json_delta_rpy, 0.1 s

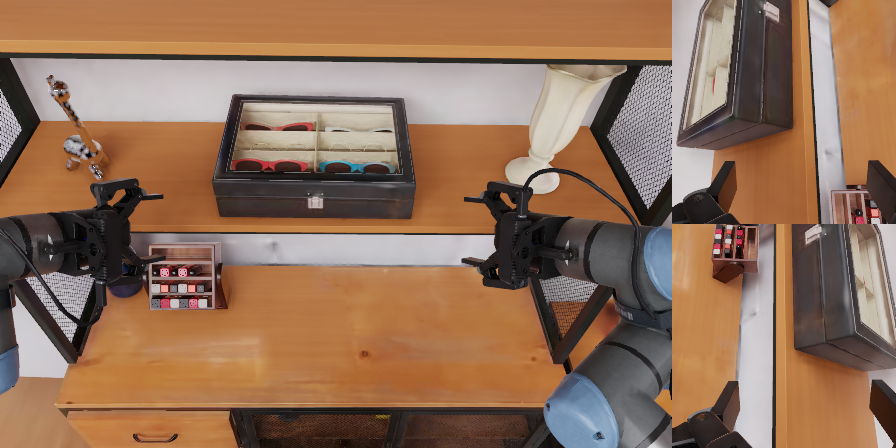R 518 -220 578, 64 54 -55, 65 0 76, 88. L 522 244 575, 64 -54 -54, -64 0 -77, 88. Camera -9 -7 1173, 67 -2 -74, -1 -100 2

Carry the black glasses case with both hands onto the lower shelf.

{"done": true}
